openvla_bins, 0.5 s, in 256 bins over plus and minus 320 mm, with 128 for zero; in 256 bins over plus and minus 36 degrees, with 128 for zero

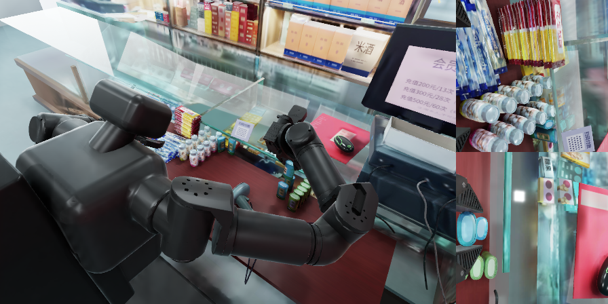R 232 44 1007, 30 41 86, 78 42 -47, 40. L -293 -60 1196, 66 13 75, 60 52 -61, 108. Camera 866, 0 -75 -67

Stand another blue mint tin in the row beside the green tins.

128 147 144 128 128 128 67 128 128 128 128 128 128 255
